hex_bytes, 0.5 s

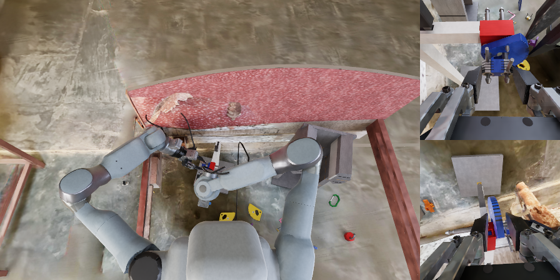R -14 1151 323, -2 91 42, -98 -11 19, 26. L -35 1163 377, 69 70 -18, -25 -1 -97, 40. Camera 1549, 0 91 40, 100 0 0

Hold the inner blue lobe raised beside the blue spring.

7FA804892800800800BC4800800800800800800FFF
